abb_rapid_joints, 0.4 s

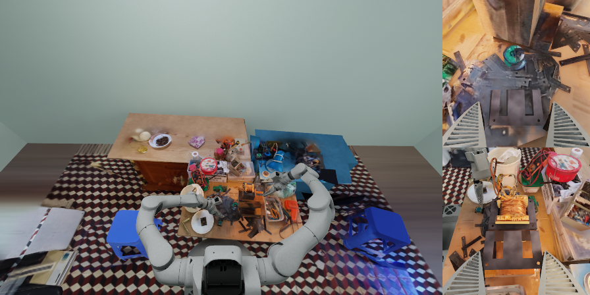R joints 61 -56 -151 -62 64 20 68, 530 -324 281, 4 57 -82, 100 -9 -2, 100. L joints -28 41 118 -101 -69 28 -3, 459 -4 68, 16 -46 -87, -94 -33 0, 113. Camera -69 18 1460, 65 -2 -76, -1 -100 2
T_ROB_R: MoveAbsJ [61.1,-56.4,-150.7,-61.6,64.0,20.1,68.2], vmax, fine, tool0;
T_ROB_R: g_MoveTo 99.7;
T_ROB_L: MoveAbsJ [-27.8,41.4,117.7,-101.4,-68.6,28.4,-2.6], vmax, fine, tool0;
T_ROB_L: g_MoveTo 113.0;

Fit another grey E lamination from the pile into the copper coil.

T_ROB_R: g_MoveTo 96.0;
T_ROB_L: MoveAbsJ [-26.1,39.4,117.9,-98.0,-68.0,27.6,-3.3], vmax, fine, tool0;
T_ROB_L: g_MoveTo 114.4;
